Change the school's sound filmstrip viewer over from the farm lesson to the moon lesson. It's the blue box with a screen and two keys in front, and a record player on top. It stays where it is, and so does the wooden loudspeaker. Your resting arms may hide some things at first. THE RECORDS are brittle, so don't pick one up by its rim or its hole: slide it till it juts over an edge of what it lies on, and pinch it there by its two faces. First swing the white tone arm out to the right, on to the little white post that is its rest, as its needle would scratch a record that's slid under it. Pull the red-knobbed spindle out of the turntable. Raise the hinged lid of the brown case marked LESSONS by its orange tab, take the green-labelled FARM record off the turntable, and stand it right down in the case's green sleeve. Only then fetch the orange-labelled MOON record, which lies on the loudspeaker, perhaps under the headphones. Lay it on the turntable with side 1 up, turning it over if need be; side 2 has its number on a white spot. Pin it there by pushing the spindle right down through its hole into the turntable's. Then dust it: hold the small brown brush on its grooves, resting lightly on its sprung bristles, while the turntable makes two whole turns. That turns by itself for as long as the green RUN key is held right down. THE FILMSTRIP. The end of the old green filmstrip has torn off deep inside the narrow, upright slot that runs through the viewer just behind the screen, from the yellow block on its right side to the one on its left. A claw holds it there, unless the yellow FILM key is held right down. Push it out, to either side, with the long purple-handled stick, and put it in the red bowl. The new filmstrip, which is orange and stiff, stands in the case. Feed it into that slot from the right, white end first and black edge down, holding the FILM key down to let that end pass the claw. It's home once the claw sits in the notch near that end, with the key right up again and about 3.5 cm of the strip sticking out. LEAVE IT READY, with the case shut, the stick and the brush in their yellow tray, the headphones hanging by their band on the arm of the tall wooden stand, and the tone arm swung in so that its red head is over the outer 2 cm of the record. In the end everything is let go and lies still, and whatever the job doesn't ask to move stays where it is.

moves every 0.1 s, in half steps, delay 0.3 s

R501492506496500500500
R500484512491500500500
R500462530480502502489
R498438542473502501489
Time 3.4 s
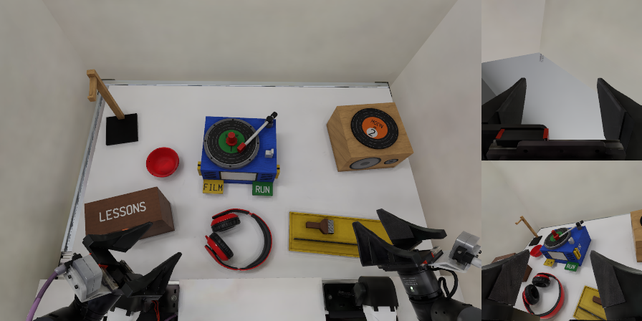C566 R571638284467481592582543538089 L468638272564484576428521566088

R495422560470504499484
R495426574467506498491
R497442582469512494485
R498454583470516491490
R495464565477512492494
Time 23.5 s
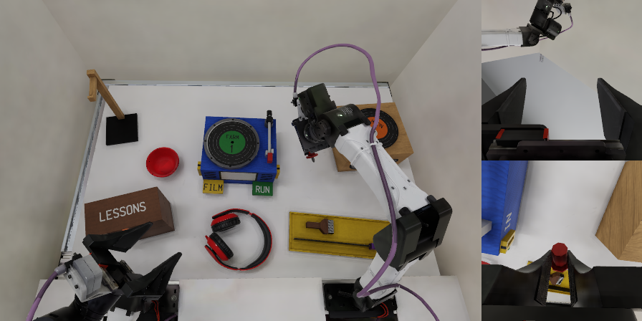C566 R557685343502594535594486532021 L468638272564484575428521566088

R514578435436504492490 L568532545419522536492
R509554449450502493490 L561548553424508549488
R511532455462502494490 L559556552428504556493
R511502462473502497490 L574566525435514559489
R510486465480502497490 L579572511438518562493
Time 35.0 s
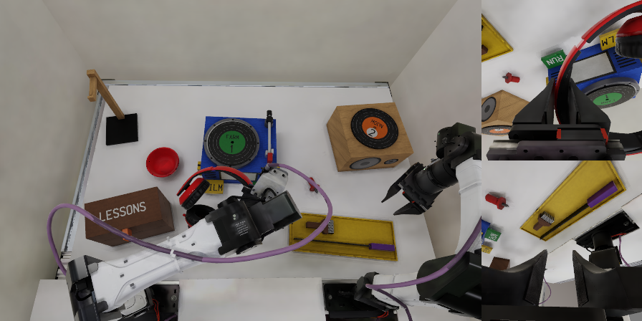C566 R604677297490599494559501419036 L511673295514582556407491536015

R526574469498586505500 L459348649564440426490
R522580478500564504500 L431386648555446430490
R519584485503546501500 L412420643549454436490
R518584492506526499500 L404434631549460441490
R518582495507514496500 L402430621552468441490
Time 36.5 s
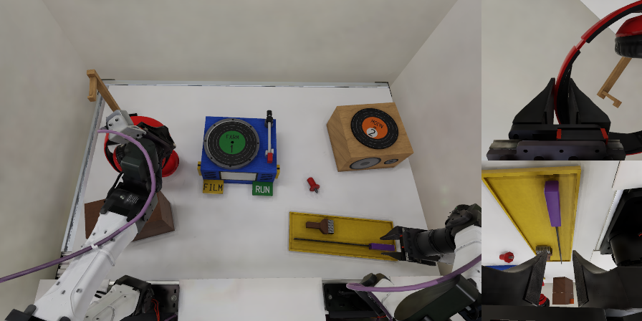C566 R609703276483598500489498401036 L450659346482523596421554472015

R504506503 L447442557539510497490
L447450557536510498490
L449448556536510498490
L449440556537510500490
L446434555539510501490
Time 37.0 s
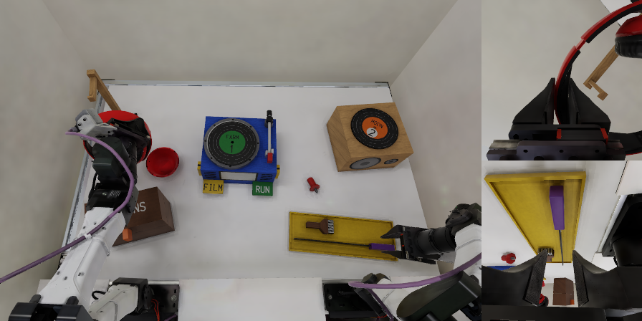C566 R610705278483599501489499401036 L434660352478516596425561473015

L446430555540510503490
L460418552541510504490
L475406546542510506490
L493390541543510508490
L500380537545510507490
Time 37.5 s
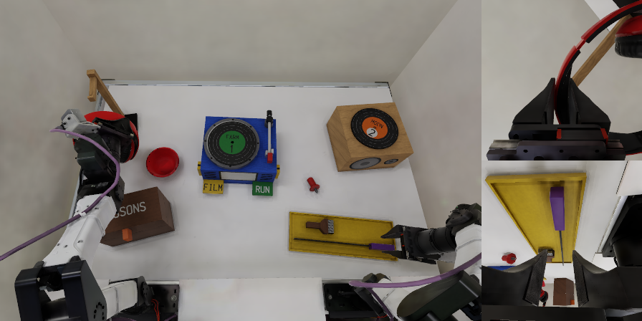C566 R610705278483599501489499401036 L421670358478519596428563471015

L501380534543508508490
L500382532543506508490
L498384533541504507490
L498386533541504507490
L498392529539502508490
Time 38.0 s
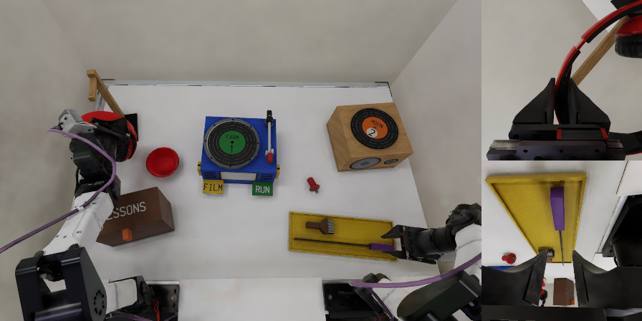C566 R610705278483599501489499401036 L419671359481519596428564474015

L497412520533502507490
L500438512525500504490
L499458507518500504490
L500470504513500502490
L499480503510500501490
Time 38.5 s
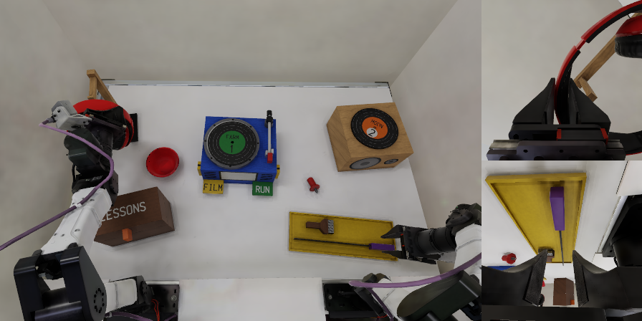C566 R610705278483599501489499401036 L419661363482507598426565482015

L500488500
L500496500
hold
L500506500
L500508500
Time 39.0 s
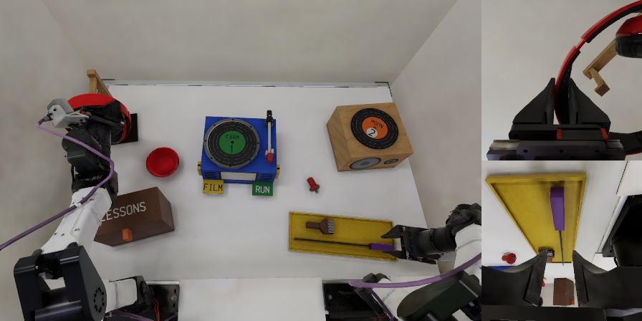C566 R610705278483599501489499401036 L419656363482499598425565487015

L500508500
L499506498
L499506498
L499506498
L499506498
L499506498
R500504500 L500506504
R501510502 L499506510
R502526503502498499500 L496504525
R502540503 L493500541
R507552508 L490492551
R511554512504496495500 L489492554
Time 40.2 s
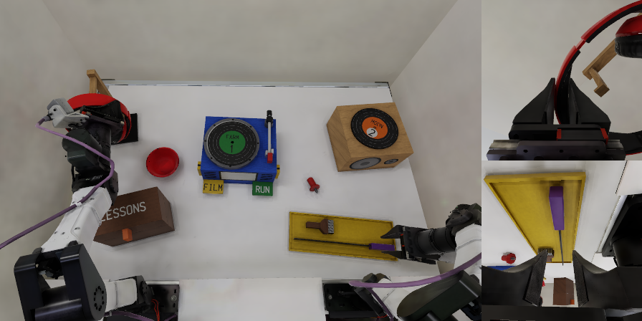C566 R610705277482598500489498401036 L418657364482500598425565486015

R516552516506496494500 L491494551
R517548518508496493500 L493496545
R516542516507496492500 L493496541
R515538515507496492500 L495498537
R515530515507498492500 L497502531
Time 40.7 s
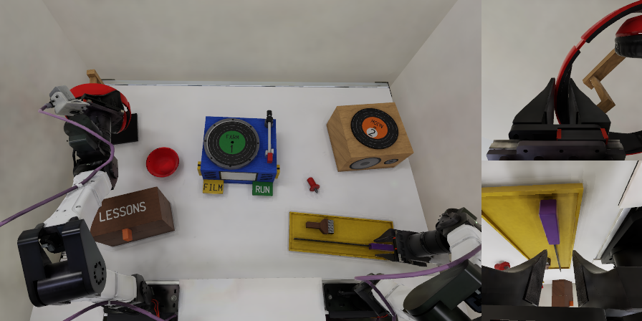C566 R608713276479598498490496401036 L416658374482500598425565486015

R512524514508498493500 L498510526
R511516512506498494500 L501514518
R510510510506498494500 L501512511
R509508511504498495500 L502502508
R508506510504498495500 L503498505505500502490
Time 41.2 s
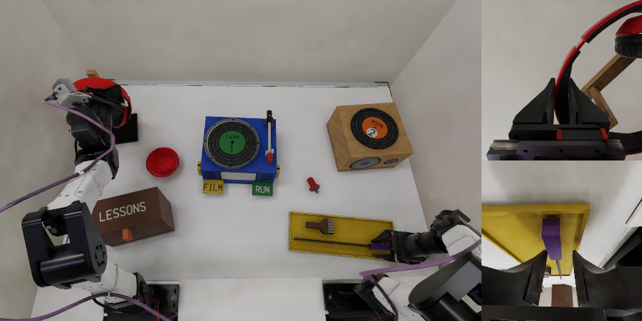C566 R609719277481598499491497400036 L415661380482502598425565485015

R507506508 L504502503505500502490
R504504507 L504508503
R503504505 L503510501
L504514500
L503516498
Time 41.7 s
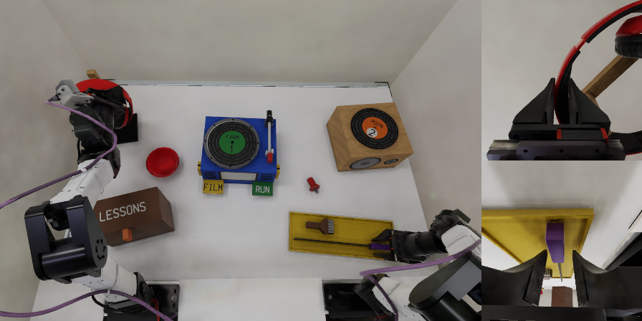C566 R610719278482598500491499400036 L415664381482502598425565485015

L505514497
L504514495
L504516495
L504516495
L504516495
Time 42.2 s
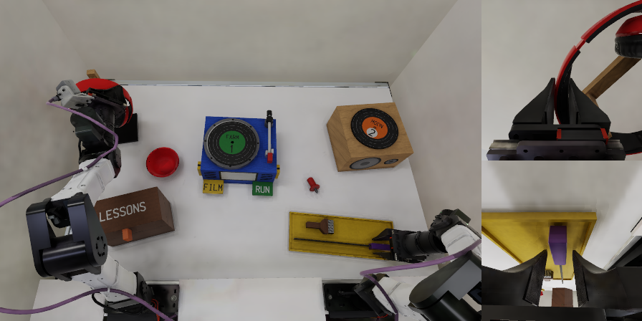C566 R611720278483599501491500400036 L415664382482500598425565486015

L504516495
L505510497
L503504498
hold
hold
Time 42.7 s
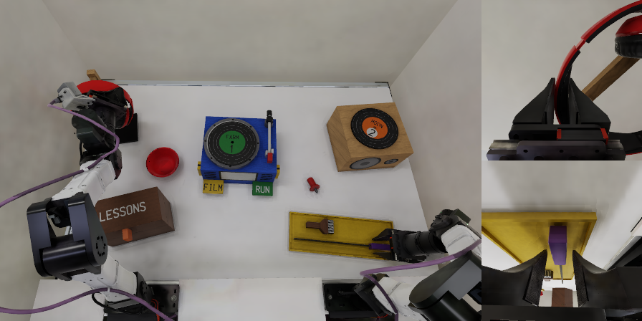C566 R611720278483599501491500400036 L415666381482501598425565486015

hold
hold
R499498498498500501464 L500500500500500500514
R499498498498500501464 L500500500500500500512
R499498498500500500478 L500500500500500500511
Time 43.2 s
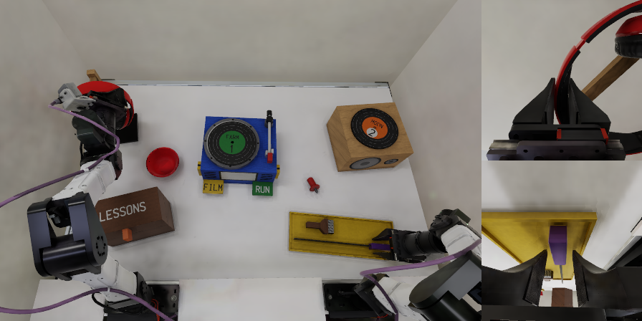C566 R611720278483599501491500400036 L415666381482501598425565486015

R499498498500500500483
R499498498500500500483 L500512500
R499498498500500500483 L502512499
L500512500
L500512500
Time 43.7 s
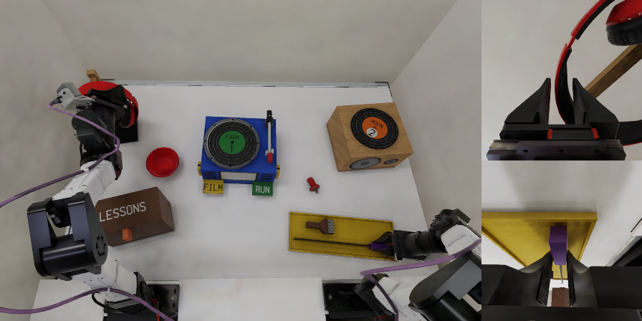C566 R611720278483599501491500400018 L415664381482498598425565488027

L500510500
L500506500
hold
hold
hold
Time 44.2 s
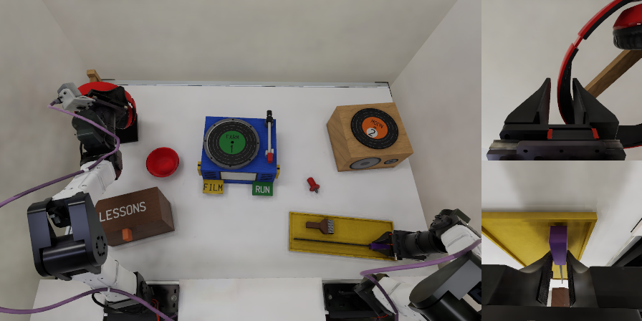C566 R611720278483599501491500400018 L415665381482500598425565487027

hold
hold
hold
R501492502 L501498497
R501484502 L502498495
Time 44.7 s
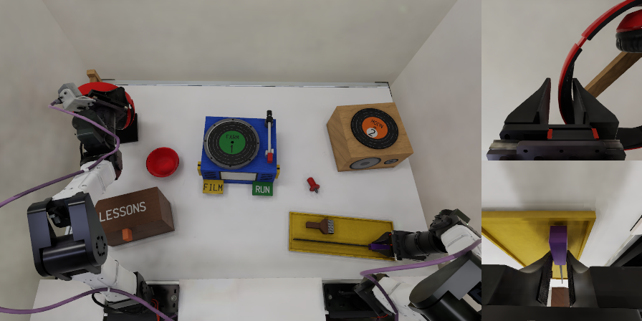C566 R610720278483598501492499400018 L415666381482501598425565486027

R502464503 L503498485
R504444507 L504500477
R511422528 L505500468
R516408546 L507490464
R515410572 L508476461
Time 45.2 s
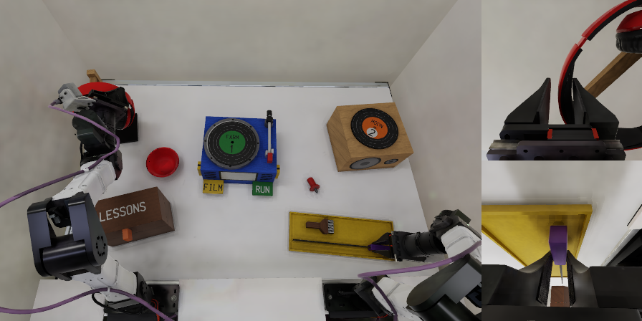C566 R609718277482598500492499400018 L415667381482501598425565486027

R509416586 L509472458505500502500
R498442604496504505490 L508470457500500500500
R491464615495506507490 L509470454493500499500
R483484626497506506490 L510472451483500498500
R481494634498506505490 L510480449472500495500
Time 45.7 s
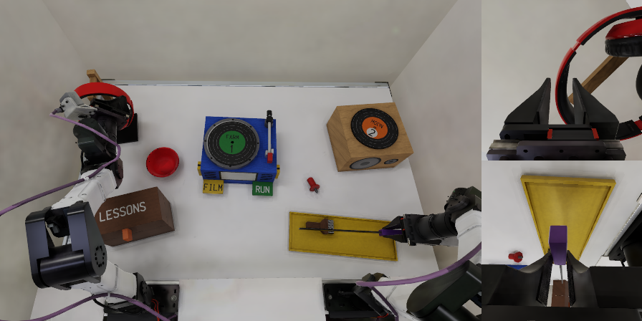C566 R612702288486599502496502400018 L416668375482504598426565484027

R483498638501506502490 L511492446465500494500
R484500639503508501490 L509496447462500494500
R486504622503508501490 L517488449461504496500
R487508608503510501490 L523484446462506498500
R486514586503510501490 L555482442465518510500
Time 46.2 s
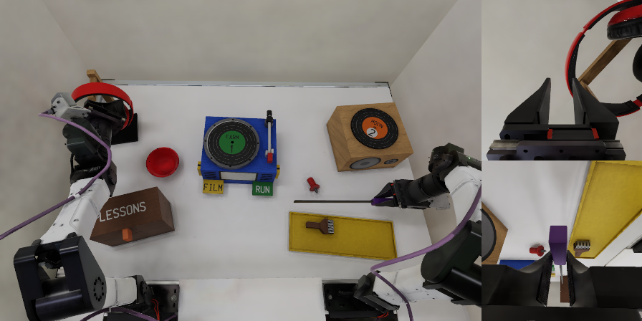C566 R609700310483599498501498400018 L418662366482513598427565478027

R482516571503510501490 L583482436468532520500
R477512554504508503490 L623492429470550533492
R476506548505508502490 L644496429475562541492
R481502540507508501490 L646518426479570548490
R487500539509506500490 L644534425481574552495
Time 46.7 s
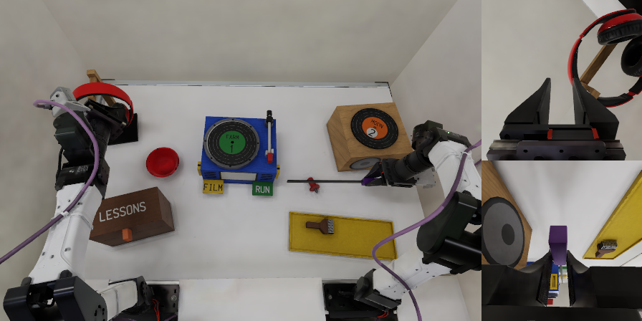C566 R605703325483599497500497400018 L425658356489531594423557472026

R495500537509506500490 L631558423481574552492
R499500535509506500490 L623584420481576552494
R501500534509506500490 L610612418480574550494
R502500533509506500490 L600628417479574548500
R501500531509504500490 L590632416480572546500
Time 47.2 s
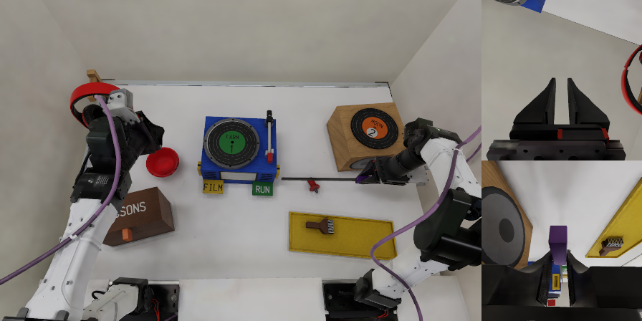C566 R601703326483598496500496400018 L454660344519542588405532505013

R501500531509504500490 L582632418483570544500
R500500530507504501490 L572634423485566538500
R501500522505502502490 L563640428483562535500
R501500513 L550622454489546525492
L543602478495534516492
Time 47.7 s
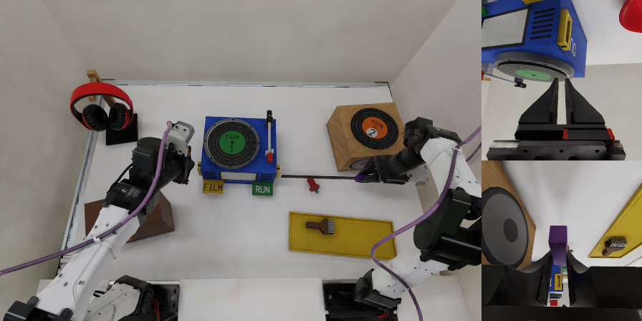C566 R602703328483599498498498400018 L473682328541561568411509545007

L537578505502520508500
L534566520505512502500
L528546521506508499500
L520534519505504497500
L513518511505504497500
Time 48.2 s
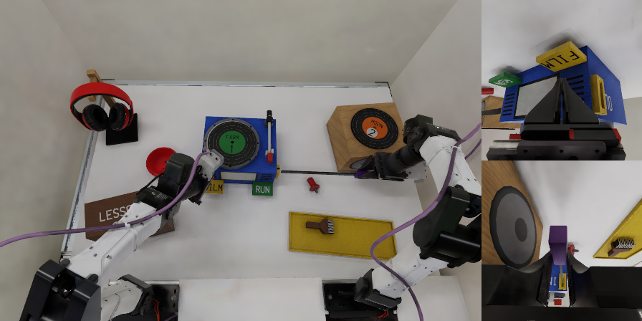C566 R601703331483598500497500400018 L481704321545573551424502564000

L510510506
L506510499
L506512494
L504514491
L504516491
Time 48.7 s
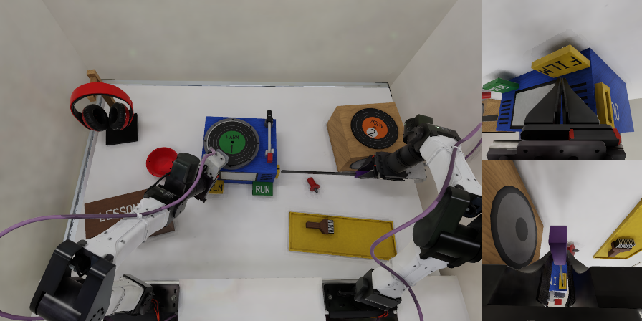C566 R602703331483598500497500400018 L484707324547571553424501566000

L502514492
L503508494
L503502496
hold
hold
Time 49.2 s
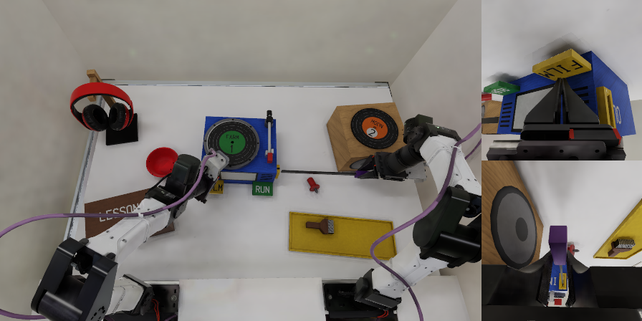C566 R602703331483598500497500400018 L484709324547571552425501566000

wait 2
R496500497 L500502500
R495500498 L500506500
R489500497 L500518500
R483500498 L500524500
R483500498 L501524502
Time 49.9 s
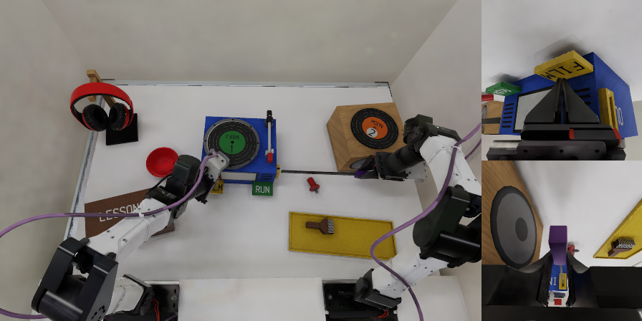C566 R602703331483598500497500400018 L484709323548571552425501567000

R480500497 L500520504
R482500496 L500516504
R484500495 L497526499
R484500495 L495528496
R485500494 L494530494496498505500
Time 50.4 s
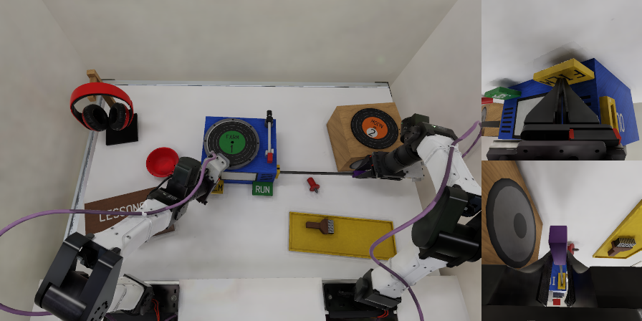C566 R600703331483598500499500400018 L485712324548570552426501567000

R485500494 L494528494496498505500
R487500493 L493526492494498506500
R492500493 L491526491493498504500
R493500492 L490524490491498505500
R493500492 L489524488491498505500
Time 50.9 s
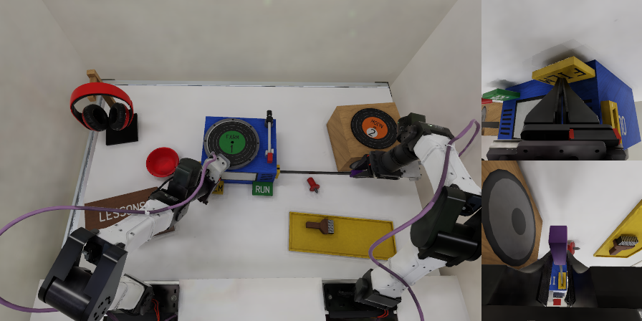C566 R598703331483598499499499400018 L486713325549568554426501567000

R493500492 L489524488491498505500
R494500494 L489524488491498505500
R496496497 L489522488491498505500
R498492501 L488520486491498505500
R499492503 L488520486492498507500
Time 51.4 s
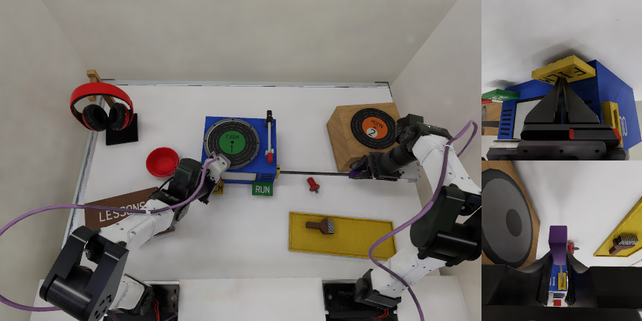C566 R597704330482598498498498400018 L486714325550568554426501567000

R499494503 L490520485492498507500
L490520487491498505500
L489520488491498505500
L489520488491498505500
R494502501 L490520487492498507500
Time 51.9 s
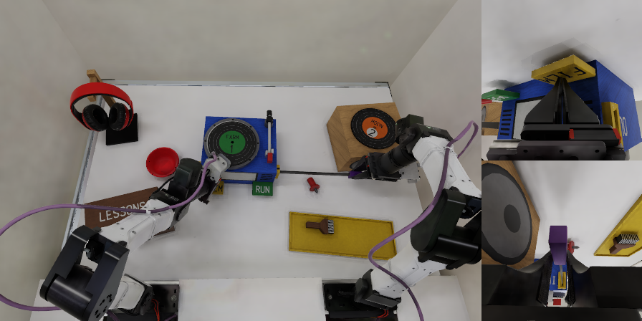C566 R596703330483598500497499400018 L486714325550568554426501567000

R488502502 L490520487492498507500
R470502500 L490520487492498507500
R454502500 L489520488491498505500
R443500500 L488520486491498505500
R436498499 L488520486492498507500
R434498500 L490520487491498505500
R433500498 L490520487491498505500
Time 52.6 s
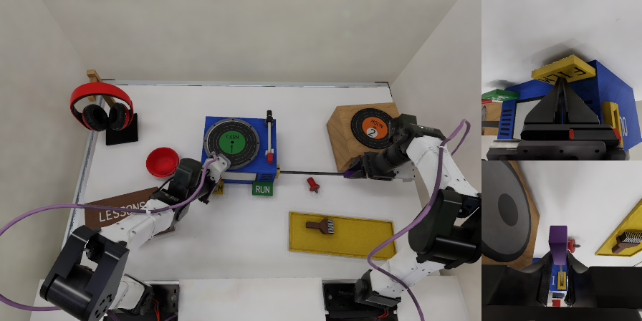C566 R592704331483599500498500400018 L486714325550568554426501567000

R430500498 L489520488492498507500
R428500499 L490520487492498507500
R426498498 L490520487491498505500
R426498498 L489520488491498505500
R427498500 L489520488491498505500
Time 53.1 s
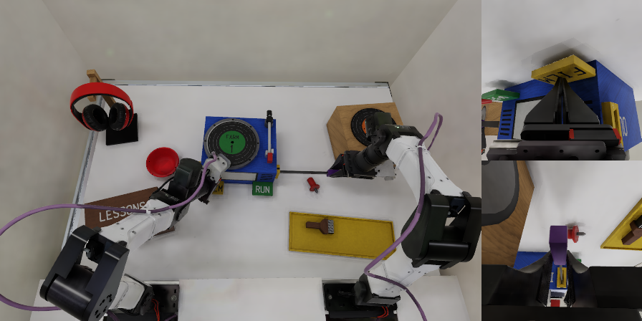C566 R578704332483599501499500400018 L486714325550568554426501567000

R427498500 L489520488492498507500
R428498501 L490520487491498505500
R429498503 L490520487491498505500
R434498505 L488520486491498505500
R438500507 L490520487492498507500
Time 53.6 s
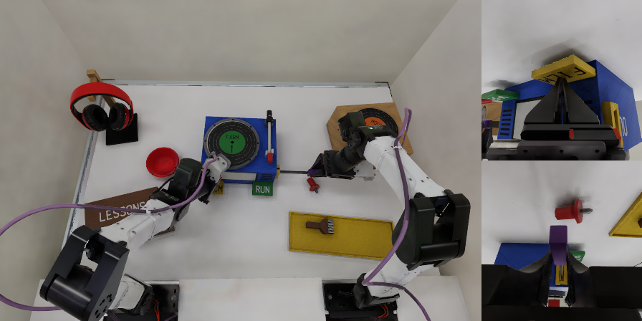C566 R563703332483598501498500400018 L486714325550568554426501567000

R448504506 L488512486492498507500
R456510506 L486504487491498505500
R464512506 L479480487491498505500
R466514505 L474458487492498507500
R475512505 L466432489492504507500
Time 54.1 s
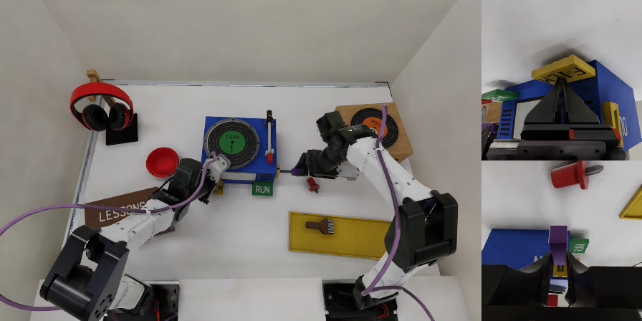C566 R551702332482598503497502400018 L486714325550568554426501567000

R482512505 L460410497494508506500
R491512505 L450402505493516508500
R494512506 L452388513497526506500
R496512505 L455382518501534506514
R497512504 L455386514501540506506
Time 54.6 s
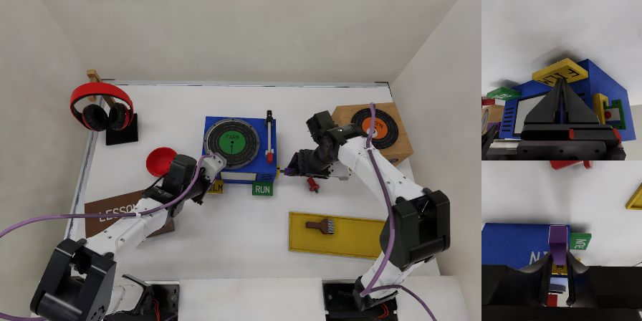C566 R545702332482598503497502400018 L480709322547574548427502568000

R497512504 L460400518502550508507
R497512504 L464412522501558511500
R497512504 L465442528501570511512
R501508502 L463462525500580509511
L460496515500590500519
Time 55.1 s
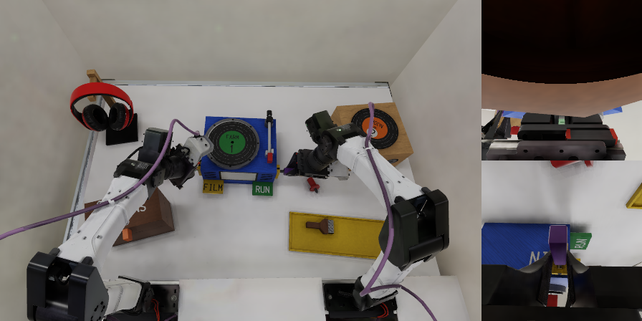C566 R545702332482598502497501400018 L470693328550578538440500580005

R503498501 L458520507500594491512
L470528491500582484513
L482520485501566481505
L501490486506544483500
L511466496512526484500
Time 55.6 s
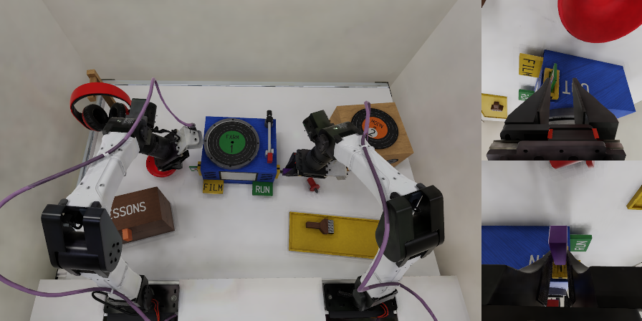C566 R544703332483598500498499400018 L460696335556582509480503598027

L512456505514514488500
L509456509510506490500
L508458510509502491500
L508458510509500491500
L507464508507500492500
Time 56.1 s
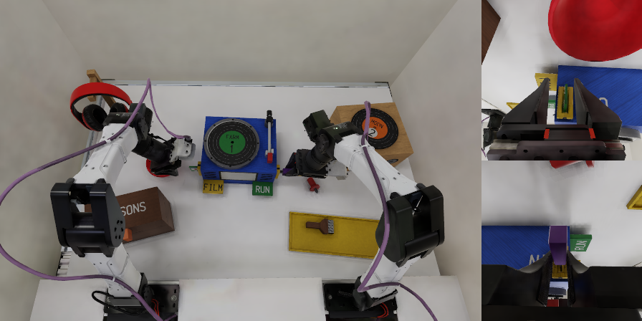C566 R544703332483598500498499400018 L458701332561579494503505600031

L504474503504498495500
L501480502
L500486500
L498490501
L498494501
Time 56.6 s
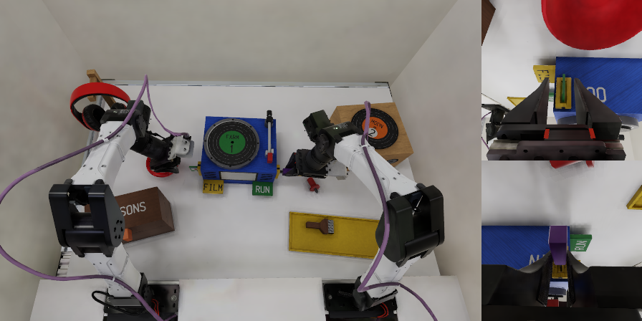C566 R544703332483598500498499400018 L459698333564577495504503600031

hold
hold
hold
hold
hold
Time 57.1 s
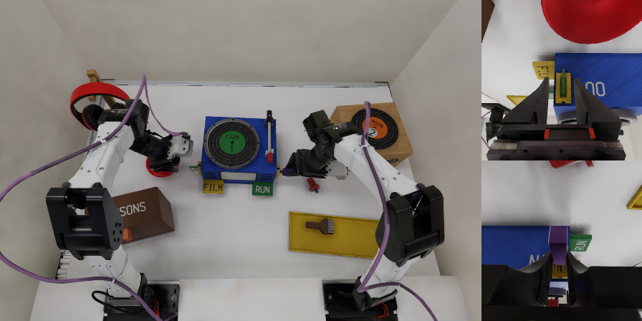C566 R544703332483598500498499400018 L460696333564577496504501600031

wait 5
L505506502
L510508501
L526516502
L538524499
L537524496
L539526492
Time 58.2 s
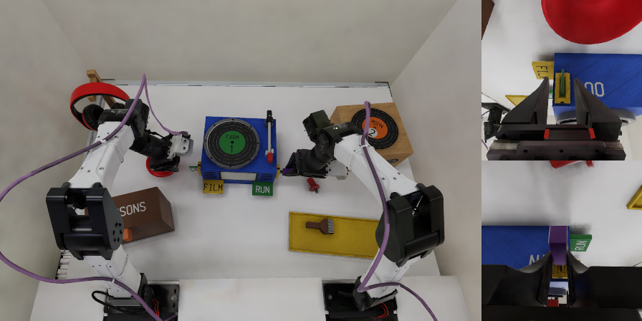C566 R544703332483598500498499400018 L460696334564577497502502600031

L535522492
L533522493
L527518492
L524514494
L521514493
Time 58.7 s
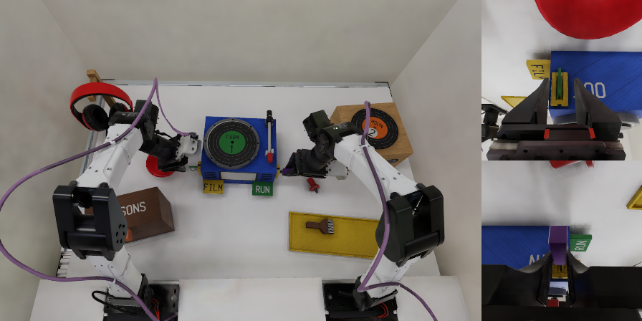C566 R544703332483598500498499400018 L465699334564577498502501600031

L525516491
L524516489
L522514490
L519512489
L513512490
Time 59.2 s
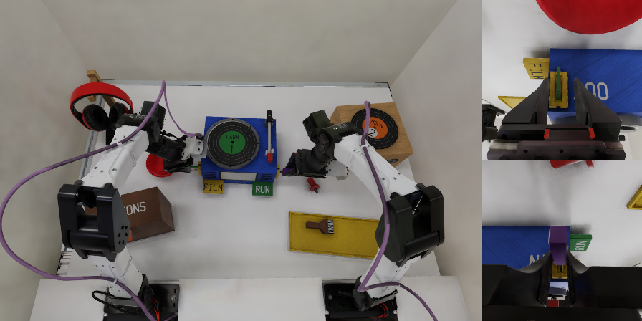C566 R544703332483598500498499400018 L468700335564576498502502600031

L510510490
L509510491
L508510489
L508510489
L508510489
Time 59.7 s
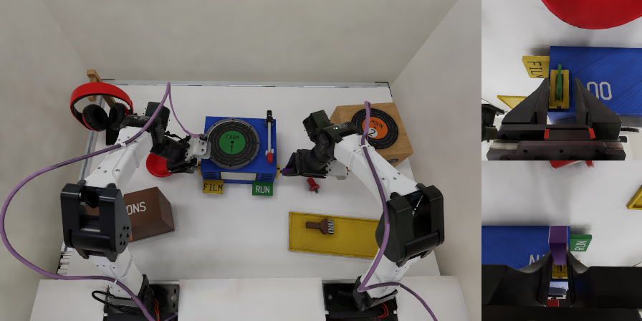C566 R544703332483598500498499400018 L470701334564576498502502600031

L506508490
L503504496
hold
hold
L497502499500500500469
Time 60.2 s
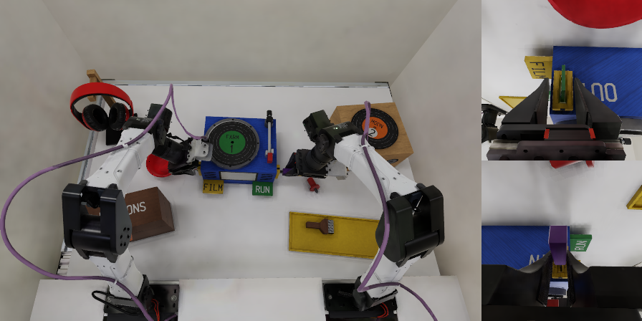C566 R544703332483598500498499400018 L471702333564576496503503600031

L497500499500500500469
L499500498500500500480
hold
hold
hold
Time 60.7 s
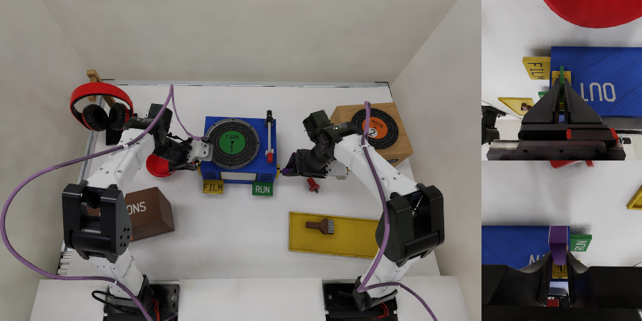C566 R544703332483598500498499400018 L471702334564577497503501600003

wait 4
R512500500 L493500499
R523500501 L486500499
R551500497 L469500501
R580500497 L454500500
R572500494 L454500500
R579498495 L450498500
R578498493 L453496501
R573500491 L457496501
